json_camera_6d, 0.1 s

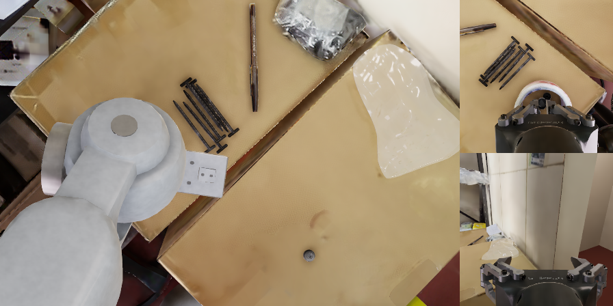R 452 160 578, -26 -94 23, 97 -26 5, 102. L -108 3 690, -7 -3 100, -15 99 2, 14. Camera 720, 7 4 -100
{"right": {"position": [0.452, 0.160, 0.578], "rotation": [-0.011, -0.232, -0.973, 0.965, -0.256, 0.051], "gripper": 0.102}, "left": {"position": [-0.108, 0.003, 0.690], "rotation": [0.986, 0.148, 0.078, -0.150, 0.989, 0.020], "gripper": 0.014}}

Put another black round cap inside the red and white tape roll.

{"right": {"position": [0.452, 0.160, 0.578], "rotation": [-0.011, -0.232, -0.973, 0.965, -0.256, 0.051], "gripper": 0.102}, "left": {"position": [-0.108, 0.002, 0.696], "rotation": [0.985, 0.152, 0.079, -0.154, 0.988, 0.025], "gripper": 0.000}}
